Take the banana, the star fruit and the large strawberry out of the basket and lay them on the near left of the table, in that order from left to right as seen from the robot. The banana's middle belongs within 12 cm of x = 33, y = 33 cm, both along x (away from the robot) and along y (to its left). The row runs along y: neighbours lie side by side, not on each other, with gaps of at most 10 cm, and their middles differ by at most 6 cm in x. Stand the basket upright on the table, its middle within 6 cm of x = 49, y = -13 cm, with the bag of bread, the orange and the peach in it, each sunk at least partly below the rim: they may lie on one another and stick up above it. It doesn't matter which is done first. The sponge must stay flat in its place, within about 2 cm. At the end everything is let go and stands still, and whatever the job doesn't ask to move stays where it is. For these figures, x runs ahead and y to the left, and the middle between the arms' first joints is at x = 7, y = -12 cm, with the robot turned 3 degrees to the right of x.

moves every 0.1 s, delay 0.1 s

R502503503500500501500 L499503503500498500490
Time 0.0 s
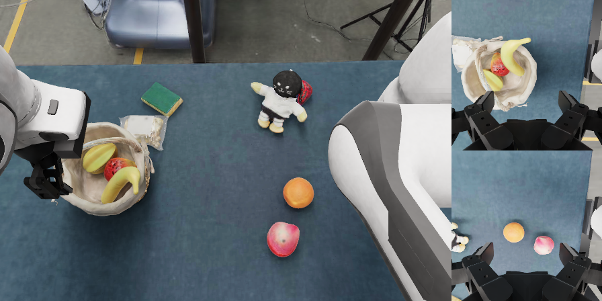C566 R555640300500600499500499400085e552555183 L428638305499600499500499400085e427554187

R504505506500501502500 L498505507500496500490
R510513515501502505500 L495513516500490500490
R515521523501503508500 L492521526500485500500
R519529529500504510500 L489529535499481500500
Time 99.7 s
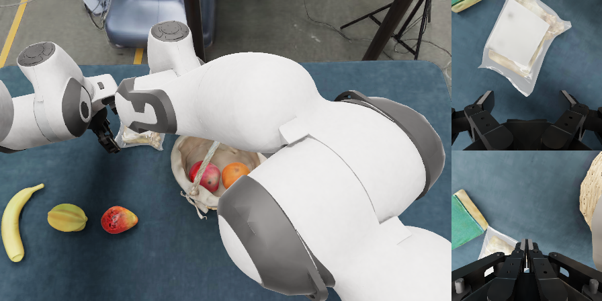C566 R459699356485599494542501409002e520576273 L419702351509600499546495412085e420560267

R498500504
R499501504
R500501503
R501502502
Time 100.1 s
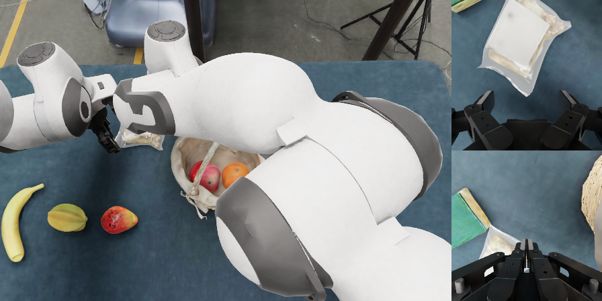C566 R459699357486599495543502410002e520576273 L419702351509600499546495412085e420560267

hold
hold
hold
hold
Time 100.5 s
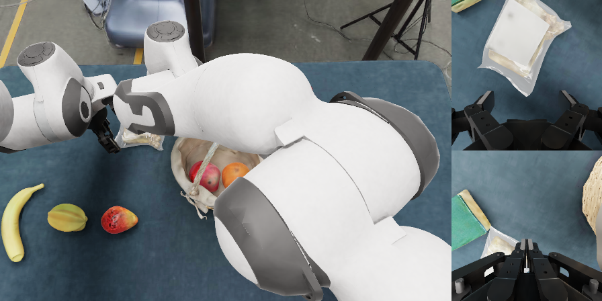C566 R459699357487599495543502410002e520576273 L419702351509600499546495412085e420560267

hold
R498504501 L502506500500499500500
R496508502 L503513500500498500500
R496515502 L504519500
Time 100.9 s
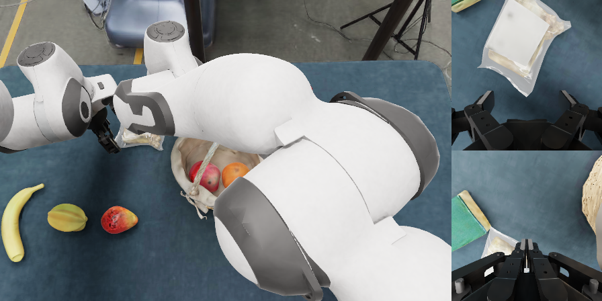C566 R459699357487599495542501409002e520576274 L420702351509600498546495412085e420560267

R496521502 L504525502
R496523502 L504529504
R496523502 L504531505
R496515503 L503527506
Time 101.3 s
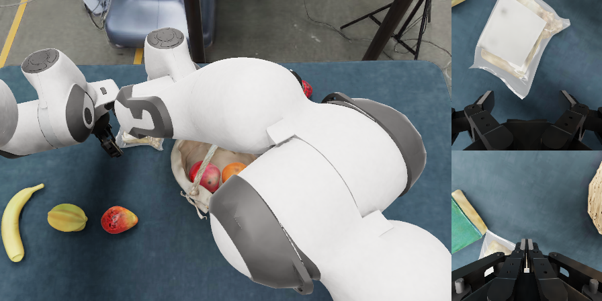C566 R458705357487599495542501409002e518579275 L420705349509600499547495412085e420561268

R496512503 L503524507
R496509503 L502521508
R496506502 L502517508
R496505502 L502516509
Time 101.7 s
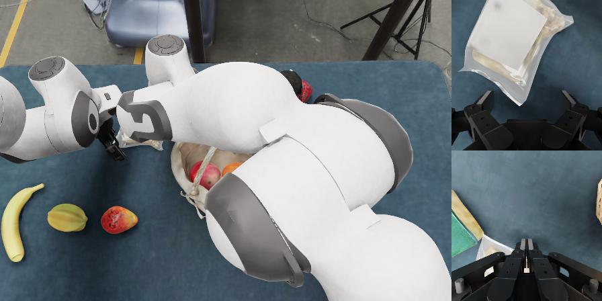C566 R458709357487599495542501409002e517582277 L421710349509600498547494412085e420563271

R496505502 L502516509
R496505502 L502517509
R496506501 L502517509
R496506501 L502517509
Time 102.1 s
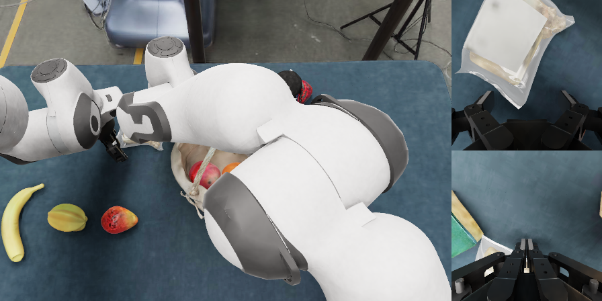C566 R457710357487599495542501409002e517583277 L422711349509600498547494412085e420563272

R496506501 L502517509
R496505502 L501516509
R497504502 L501516510
R497503502 L500515510
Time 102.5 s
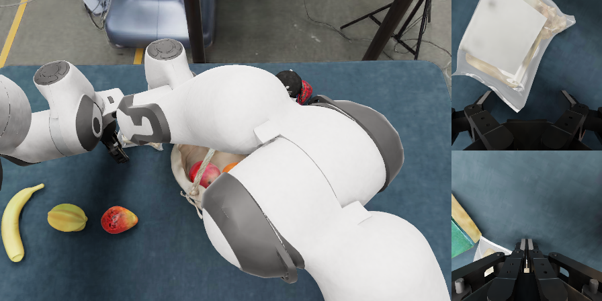C566 R457711357487599495542501409002e516583277 L422712348509600498547494412085e420564273

R497504501 L500515510
R497504501 L500514510
R497504501 L500513510
R497504501 L500513510
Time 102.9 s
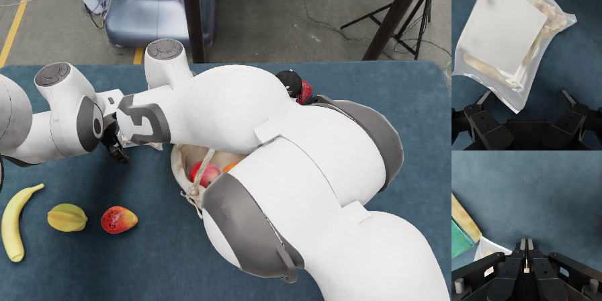C566 R457711357487599495542501409002e516583278 L422713348509600498547494412085e420565273

R497504501 L500512511
R497504501 L500512510
R497504501 L500510509
R498504501 L500508508
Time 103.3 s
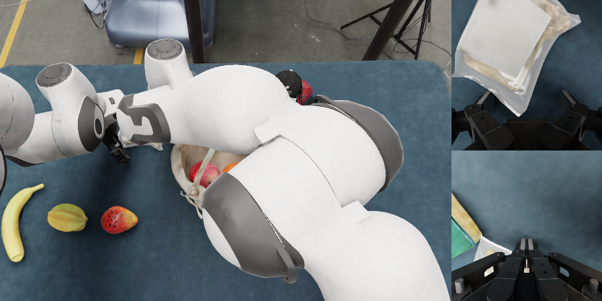C566 R457711357487599495542501409002e516583278 L422714349509600499548494412085e420565274

R498504501 L500507507
R498504501 L500507507
R498504501 L500507506
R498504501 L500507506
R498504501 L500507506
R498504501 L500507506
R498504501 L500507506
R498504501 L500507506
R498504501 L500506506
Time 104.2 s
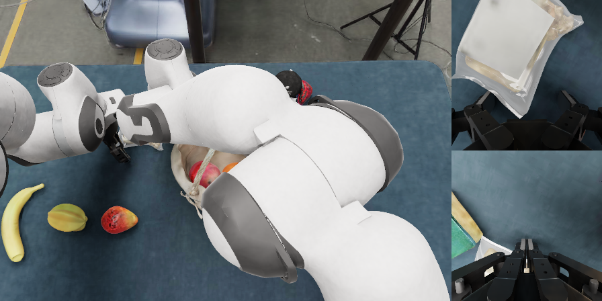C566 R457711358487599496542501409002e516584278 L422715350509600499548495412085e420566275

R498504501 L500506504
R498504501 L500505503
R498504501 L500503502
R498504501 L500502502
